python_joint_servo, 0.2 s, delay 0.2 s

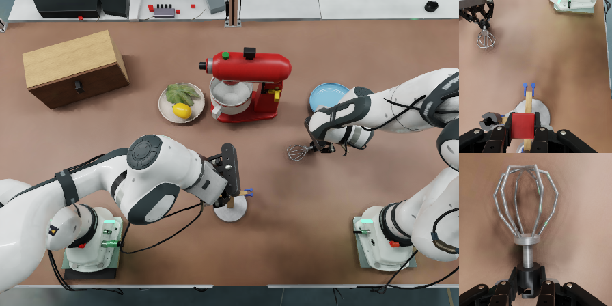R joints 55 11 -19 -156 49 162 -121, 319 -323 17, -6 16 -99, 94 35 -1, 29. L joints -28 -35 -53 -147 -51 141 40, 82 26 288, 3 -42 -90, -100 -8 0, 27. Camera -106 22 1058, 36 1 -93, 0 -100 -1
right.servo_j([0.952, 0.195, -0.336, -2.721, 0.847, 2.829, -2.119])
right.gripper.move(0.029)
left.servo_j([-0.494, -0.604, -0.919, -2.574, -0.883, 2.462, 0.694])
left.gripper.move(0.027)

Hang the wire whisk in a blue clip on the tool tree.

right.servo_j([0.954, 0.172, -0.342, -2.737, 0.835, 2.828, -2.110])
right.gripper.move(0.000)
left.servo_j([-0.491, -0.600, -0.927, -2.577, -0.885, 2.473, 0.692])
left.gripper.move(0.000)
